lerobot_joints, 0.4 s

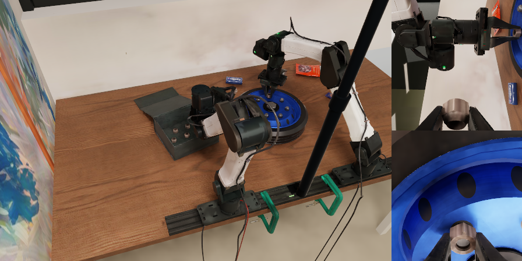R joints 21 134 123 -79 -2 70, 422 -91 95, -3 1 -100, -77 -64 2, 20. L joints 5 77 25 51 65 90, 319 130 232, 52 -86 -2, -3 0 -100, 20. Camera -487 511 912, 68 -21 -70, -29 -96 0
{"right_j1.pos": 21.4, "right_j2.pos": 133.5, "right_j3.pos": 122.6, "right_j4.pos": -79.3, "right_j5.pos": -1.7, "right_j6.pos": 70.3, "right_grip.pos": 21, "left_j1.pos": 4.6, "left_j2.pos": 77.4, "left_j3.pos": 25.1, "left_j4.pos": 50.9, "left_j5.pos": 64.7, "left_j6.pos": 90.3, "left_grip.pos": 21}

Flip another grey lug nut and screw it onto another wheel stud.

{"right_j1.pos": 20.7, "right_j2.pos": 128.7, "right_j3.pos": 118.3, "right_j4.pos": -75.5, "right_j5.pos": -2.7, "right_j6.pos": 68.0, "right_grip.pos": 54, "left_j1.pos": 0.9, "left_j2.pos": 76.2, "left_j3.pos": 23.6, "left_j4.pos": 52.4, "left_j5.pos": 64.8, "left_j6.pos": 89.8, "left_grip.pos": 14}
